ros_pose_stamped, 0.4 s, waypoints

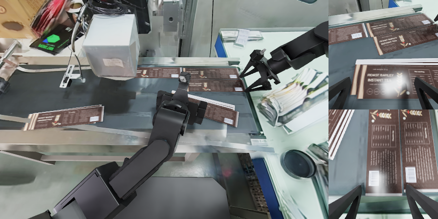R 587 -278 17, -1 57 -82, 100 1 -1, 69. L 489 -38 40, 75 -30 -58, -33 -94 5, 99. Base. Camera 219 26 445, 50 0 -86, 1 -100 0
right_pose: {position: {x: 0.5871, y: -0.2783, z: 0.0174}, orientation: {x: -0.674, y: -0.677, z: -0.207, w: 0.212}}
right_gripper: {position: 0.0690}
left_pose: {position: {x: 0.4887, y: -0.0377, z: 0.0397}, orientation: {x: 0.879, y: -0.138, z: 0.445, w: 0.101}}
left_gripper: {position: 0.0988}
base: {forward: 0.0000, left: 0.0000, turn_left: 0.000}

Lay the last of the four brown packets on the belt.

right_pose: {position: {x: 0.5926, y: -0.2732, z: 0.0470}, orientation: {x: -0.685, y: -0.661, z: -0.228, w: 0.203}}
right_gripper: {position: 0.0793}
left_pose: {position: {x: 0.4905, y: -0.0378, z: 0.0415}, orientation: {x: 0.876, y: -0.137, z: 0.451, w: 0.102}}
left_gripper: {position: 0.1000}
